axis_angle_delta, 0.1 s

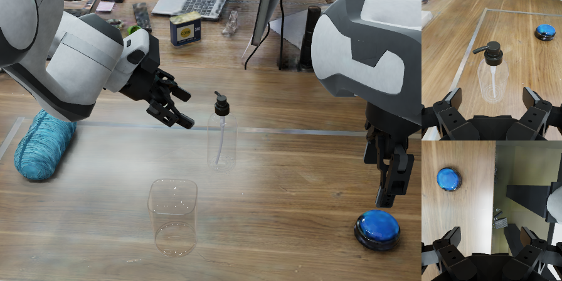R 318 -250 294, -5 0 -100, -100 -2 5, 85. L 630 58 160, 13 -75 -64, -98 -18 0, 85. Camera -222 -51 828, 75 5 -66, 7 -100 0

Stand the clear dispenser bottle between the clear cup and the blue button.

left position: 0.9 -3.7 -2.9; rotation: 0.81 -0.36 -0.45 0.3
